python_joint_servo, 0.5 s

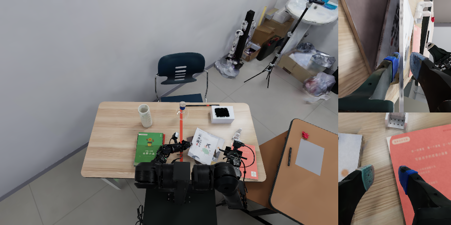R joints -19 25 11 90 31 -10 -30, 266 -331 74, 65 -24 -72, -35 -94 0, 30. L joints -12 -3 23 58 -73 -15 42, 293 -64 75, 36 -85 -39, -2 -42 91, 14. Camera -174 41 1218, 53 3 -85, 3 -100 -2
right.servo_j([-0.336, 0.442, 0.199, 1.574, 0.535, -0.177, -0.528])
right.gripper.move(0.030)
left.servo_j([-0.205, -0.054, 0.408, 1.014, -1.273, -0.263, 0.729])
left.gripper.move(0.014)

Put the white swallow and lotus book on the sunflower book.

right.servo_j([-0.336, 0.454, 0.212, 1.552, 0.546, -0.157, -0.518])
left.servo_j([-0.129, -0.110, 0.374, 1.402, -1.312, 0.013, 0.837])
left.gripper.move(0.000)
